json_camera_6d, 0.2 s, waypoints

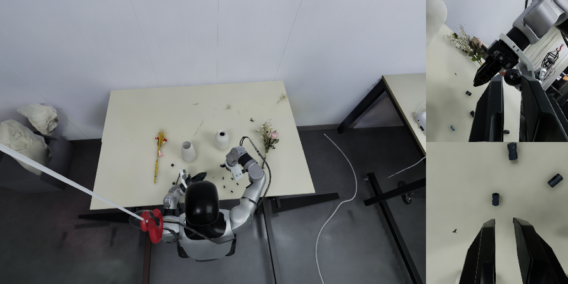R 91 141 1184, -4 41 91, -89 40 -22, 13. L -45 163 1088, 84 -54 3, 26 35 -90, 14. Camera 1160, 0 -46 -89
{"right": {"position": [0.091, 0.141, 1.184], "rotation": [0.454, 0.821, -0.346, -0.890, 0.402, -0.215], "gripper": 0.013}, "left": {"position": [-0.045, 0.163, 1.088], "rotation": [-0.476, -0.764, -0.435, 0.256, 0.354, -0.900], "gripper": 0.014}}

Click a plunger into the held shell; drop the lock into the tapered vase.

{"right": {"position": [0.097, 0.143, 1.187], "rotation": [0.449, 0.821, -0.353, -0.893, 0.404, -0.198], "gripper": 0.015}, "left": {"position": [-0.045, 0.163, 1.088], "rotation": [-0.477, -0.763, -0.436, 0.256, 0.354, -0.900], "gripper": 0.000}}
